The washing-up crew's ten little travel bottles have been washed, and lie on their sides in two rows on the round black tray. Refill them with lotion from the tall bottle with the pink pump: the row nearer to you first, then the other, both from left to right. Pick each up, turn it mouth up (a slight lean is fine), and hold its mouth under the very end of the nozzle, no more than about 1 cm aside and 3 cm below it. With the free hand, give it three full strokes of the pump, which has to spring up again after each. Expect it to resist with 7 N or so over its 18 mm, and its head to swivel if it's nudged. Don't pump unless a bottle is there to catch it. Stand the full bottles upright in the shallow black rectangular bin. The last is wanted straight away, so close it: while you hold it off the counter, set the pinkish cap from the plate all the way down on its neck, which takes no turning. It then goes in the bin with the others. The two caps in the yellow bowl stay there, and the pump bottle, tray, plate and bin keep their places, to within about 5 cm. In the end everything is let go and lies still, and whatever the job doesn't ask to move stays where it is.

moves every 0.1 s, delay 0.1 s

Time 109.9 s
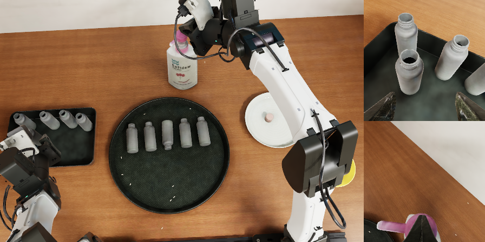C567 R493655371428552547555501583000 L396701313466558574587489549054

L541475518479508496500
L540476518478507496500
L540481518477505495500
L541490518475505495496
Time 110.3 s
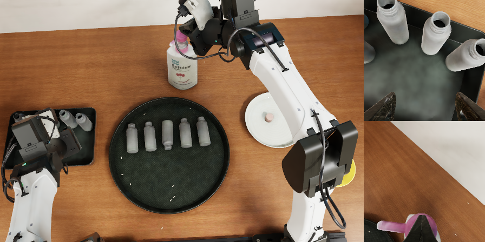C567 R493655371428552547555501583000 L414699315484584552592493538054

L543494518474505496500
L545497518473505497500
L547499518473505497500
L547503519474505499500
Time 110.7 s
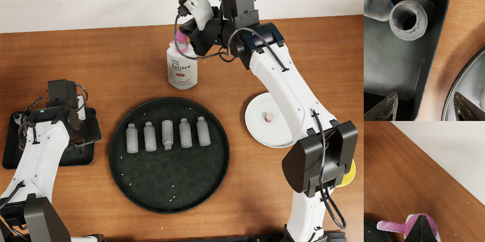C567 R493655371428552547555501583000 L431701317495599517596500529051

L548506519474505499500
L544508517476505501500
L541509516479505501500
L534507514484504501500
